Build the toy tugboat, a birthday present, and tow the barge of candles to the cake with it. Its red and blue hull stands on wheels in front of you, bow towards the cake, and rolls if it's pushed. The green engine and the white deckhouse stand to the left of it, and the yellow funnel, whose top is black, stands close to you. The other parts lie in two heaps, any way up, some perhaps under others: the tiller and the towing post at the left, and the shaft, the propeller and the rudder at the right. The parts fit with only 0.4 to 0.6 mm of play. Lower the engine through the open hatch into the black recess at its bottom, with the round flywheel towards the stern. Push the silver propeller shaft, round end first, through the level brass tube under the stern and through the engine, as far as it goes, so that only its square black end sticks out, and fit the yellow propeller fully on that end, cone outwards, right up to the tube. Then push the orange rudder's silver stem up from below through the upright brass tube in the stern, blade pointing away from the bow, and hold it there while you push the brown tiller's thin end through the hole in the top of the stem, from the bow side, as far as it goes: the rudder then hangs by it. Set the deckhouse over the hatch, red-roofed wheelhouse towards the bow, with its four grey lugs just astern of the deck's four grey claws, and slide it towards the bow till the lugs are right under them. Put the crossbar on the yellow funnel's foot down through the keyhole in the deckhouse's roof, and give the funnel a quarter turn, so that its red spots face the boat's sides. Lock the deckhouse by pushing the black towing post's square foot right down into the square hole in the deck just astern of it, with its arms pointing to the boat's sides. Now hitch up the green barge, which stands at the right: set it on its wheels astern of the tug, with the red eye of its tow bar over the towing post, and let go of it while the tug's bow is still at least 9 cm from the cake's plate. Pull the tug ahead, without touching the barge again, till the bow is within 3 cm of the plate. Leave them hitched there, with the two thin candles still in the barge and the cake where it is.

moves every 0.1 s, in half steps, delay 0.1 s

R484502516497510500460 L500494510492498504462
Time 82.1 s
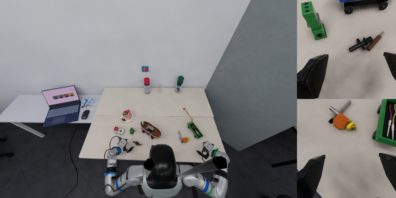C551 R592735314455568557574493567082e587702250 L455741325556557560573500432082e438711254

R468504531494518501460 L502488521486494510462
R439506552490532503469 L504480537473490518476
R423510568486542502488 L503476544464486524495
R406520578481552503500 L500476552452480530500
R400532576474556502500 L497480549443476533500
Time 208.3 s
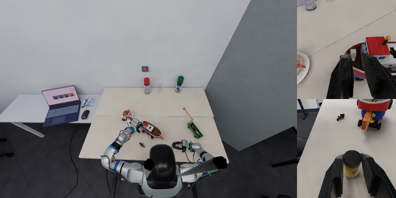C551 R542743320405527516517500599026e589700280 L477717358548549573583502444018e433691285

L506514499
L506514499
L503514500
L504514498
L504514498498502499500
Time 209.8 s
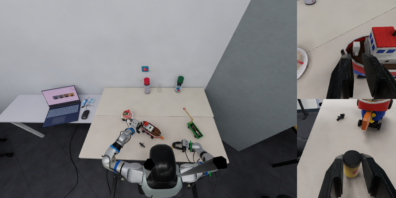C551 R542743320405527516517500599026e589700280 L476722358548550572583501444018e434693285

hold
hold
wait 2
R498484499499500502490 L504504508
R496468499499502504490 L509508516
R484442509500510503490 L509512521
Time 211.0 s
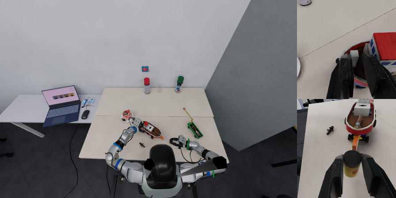C551 R531725328413531539541501591026e591687281 L481725363549549572582500443018e437696289

R402412563505554506490 L498504506
R407426559504554505490 L498502503
R406442564503558502490 L499500502499500502482
R406452571503564500490 L499498502499500502482
R413470568503562500490e366570614 L499500502499500502490
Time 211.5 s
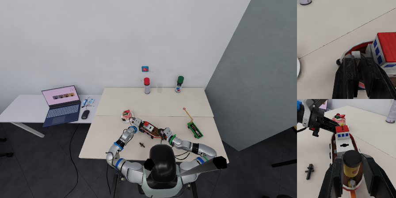C551 R507711342435528571574500567026e581693295 L481726363549550572582501443011e437697290

R434488573502564497490e357554583 L499498502500500500490
R464502562504548498490 L499498502500500500490
R484504550506534502490
R501500530507518505490
R497484515506508509490
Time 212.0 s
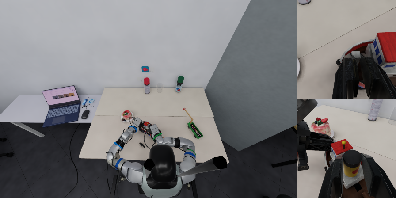C551 R496715352459531586590496544026e561703308 L481726363549550571582501443011e437697290

R500482507504504508490
R500482507503504507490
R500482507503504507490
R500482507503504507490
R499482504503502507490
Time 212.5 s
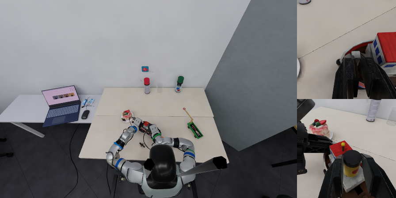C551 R497715352461530587590496542026e560703308 L481726363549550571582501443011e437697290

R496482502503500507490
R496486502
R496490499
R497494498
hold
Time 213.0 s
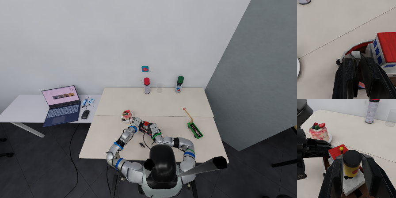C551 R496713353460528587591498542026e560703308 L481726363549550571582501443011e437697290

hold
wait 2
R501506498497500500490
R501510496496498499490
R501510498
R503510500
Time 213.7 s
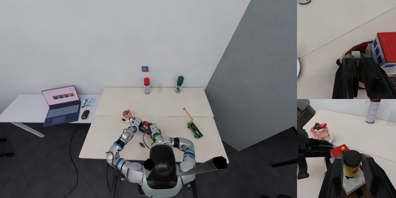C551 R496713352460529587590498543026e560703308 L481726363549550571582501443011e437697290

R504510501
R504512501
R506514502
R506514502
R506514502
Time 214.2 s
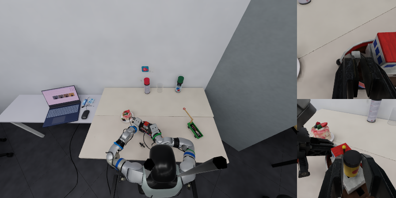C551 R496714352459529586590499543026e560704308 L481726363549550571582501443011e437697290

R506514502
R506514502
R506514502
R506512502
R506510502
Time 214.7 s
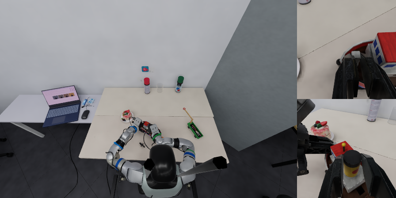C551 R496715352459529586590499543026e560704308 L481726363549550571582501443011e437697290

R506510502
R506510502
R506510502
R504510501
R504510501
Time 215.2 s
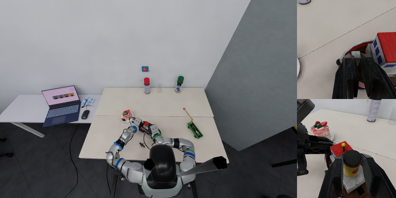C551 R496715352459529587590499543026e560704307 L481726363549550571582501443011e437697290

R504508501
R503508500
R503508500
R503508500
R501506498
R501506498
R501506498
R501504498
R501504498
R501504498
R500504500
R500504500
R501504498
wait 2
R500504500
R502500501
R500494503
R499492502
R500492503
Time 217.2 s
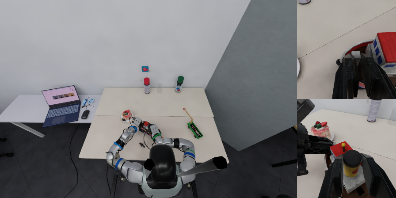C551 R496715352459529586590499543026e560704307 L481726363549550571582501443011e437697290

R500492503
R500492503
R500492503
R500492503
R500492503
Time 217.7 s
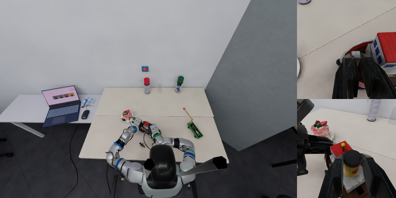C551 R496715352459530586590499544026e560704308 L481726363549550571582501443011e437697290

R500492503
R500494503
R499494502
R499494502
R499494502
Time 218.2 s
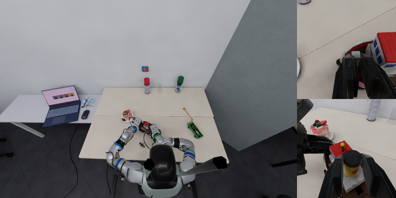C551 R496716352460531586590498543026e560704308 L481726363549550571582501443011e437697290

R497494500
R497494500
R497494500
R497496500
R497496500
R497496500
R498496499
R498498499
R498500499
R498502499
hold
R500506500
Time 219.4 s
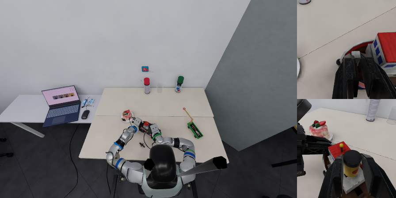C551 R497715353460530587591498542026e560704308 L481726363549550571582501443011e437697290

R501510498
R501512498
R501512498
R500510500
R501510498
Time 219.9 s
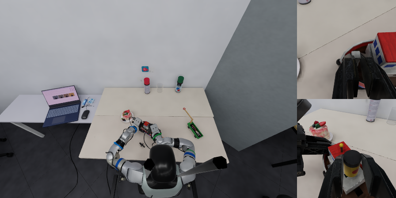C551 R496715353459529587590499543026e560704308 L481726363549550571582501443011e437697290

R501510498
R501510498
R501510498
R501510498
R503508500
R501508498
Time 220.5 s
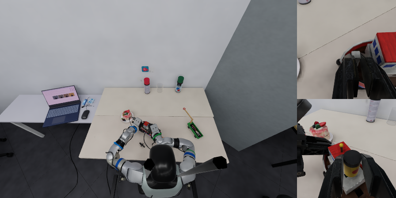C551 R496715353459528587590499543026e560704307 L481726363549550571582501443011e437697290

R501508498
R501508498
R501506498
R501506498
R501506498
R501506498
R501506498
R501506498
R501504498
R501506498
R501506498
R501504498
R500502497
R497498498
R497500498
R498500496
R497494498
R497490498
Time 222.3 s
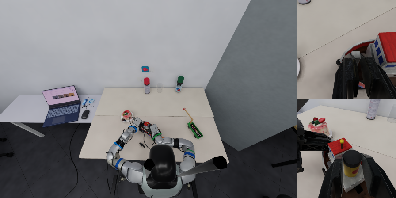C551 R496717352460531586590497543026e560705307 L481726363549550571582501443011e437697290

R497490498
R496492499
R496492499
R496492502
R496494502
R498496503
R498496503
R498494503
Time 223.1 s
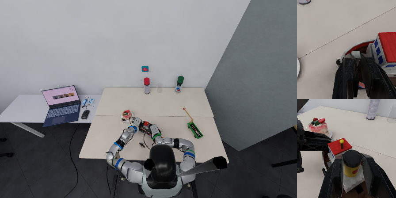C551 R496717352460531586590498543026e560705307 L481726363549550571582501443011e437697290

R498494503
R499494502
R499496502
R499496502
R499496502
R499496502
R499496502
R499496502
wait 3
R500496500503502502490
R501496498
R501500498
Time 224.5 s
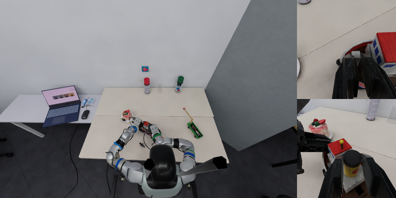C551 R496717353460529587591498542025e560705307 L481726363549550571582501443011e437697290

R500506497
R500504497501484498490
R498504496500468500490
R498502496501458498490
R497500498501456498490
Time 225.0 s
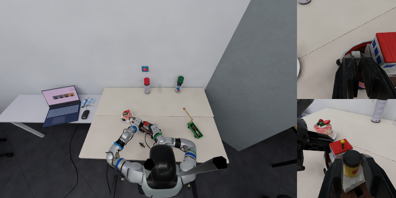C551 R496717353448528580584499555026e564703306 L481726363549550571582501443011e437697290

R498502496502456497490
R498502496500456497490
R500504497500456497490
R500504497500456497490
R500504497500456497490
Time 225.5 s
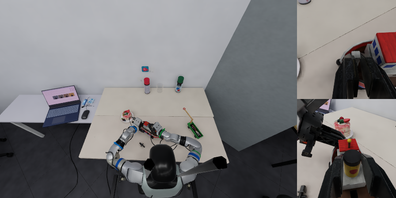C551 R495717352424528559561498580026e571698305 L481726363549550571582501443011e437697290

R501506498500456497490
R501506498498456499490
R502506497498456499490
R504506498500456497490
R504508498500456497490
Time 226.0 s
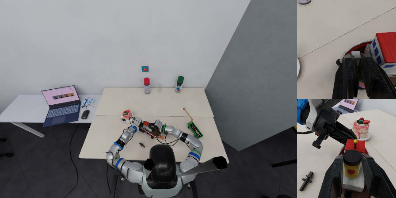C551 R495717351409528530530498595026e569695307 L481726363549550571582501443011e437697290

R506508499500458497490
R507506497498458496490
R507506497498458496490
R507506497497456498490e436506521
R508506499498472499490
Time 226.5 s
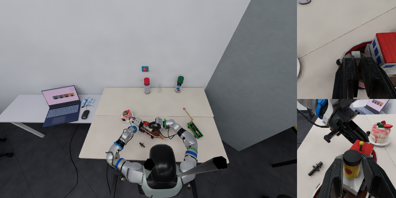C551 R494717351404528498497498600026e562695311 L481726363549550571582501443011e437697290

R513506502500490497490
R508504499
R507504500
R507504500
R507504500
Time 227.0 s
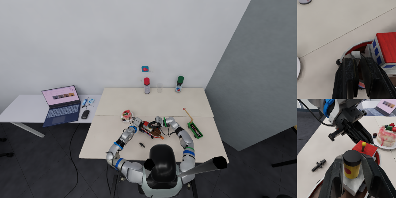C551 R494717350404528493492497600025e557696312 L481726363549550571582501443011e437697290

R506504502
R506504502
R506504502
R503504500
R503502500
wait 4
